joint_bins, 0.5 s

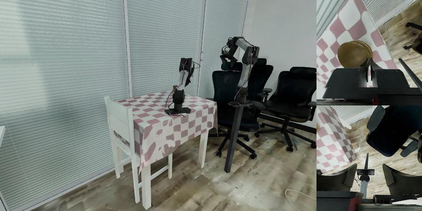R joints -11 85 109 -87 -5 -10, 272 -353 309, 47 0 -88, 1 -100 1, 87. L joints -39 136 124 -55 -26 -18, 444 32 88, 54 11 -83, -19 -95 -25, 4. Camera -967 801 434, 89 -31 -33, -32 -95 1

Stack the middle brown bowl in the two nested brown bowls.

128 128 128 128 128 128 255 128 128 127 128 128 128 0
